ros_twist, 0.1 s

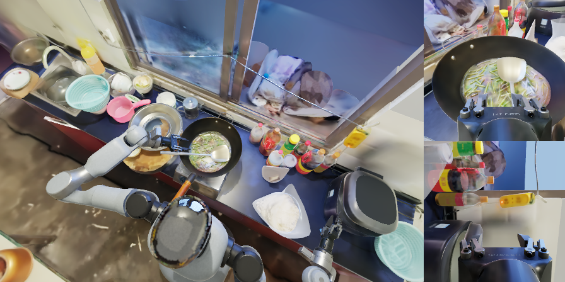R 357 -524 334, 99 -9 -11, 11 -1 99, 68. L 377 256 266, 48 -63 -62, -80 -60 -1, 46. Camera 4 -78 1365, 37 19 -91, 46 -89 0

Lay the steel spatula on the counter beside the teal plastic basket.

right_twist: {linear: {x: 0.001, y: -0.009, z: -0.003}, angular: {x: 0.00, y: 0.00, z: 0.00}}
right_gripper: {position: 0.068}
left_twist: {linear: {x: 0.030, y: -0.178, z: -0.073}, angular: {x: 0.03, y: -0.04, z: -0.23}}
left_gripper: {position: 0.034}
